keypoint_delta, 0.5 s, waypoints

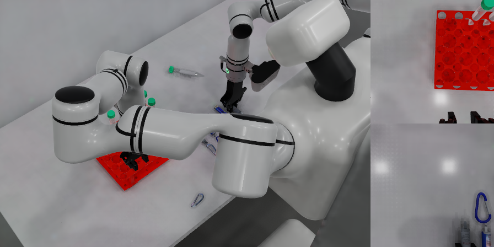R 139 1106 901, 0 100 -2, -71 -1 -70, 12. L -111 981 629, 0 100 1, 72 -1 70, 27. Camera 1118, 0 80 60, 100 0 0

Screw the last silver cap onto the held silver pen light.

R501501506492500495509500512 L500500500502500502496500496
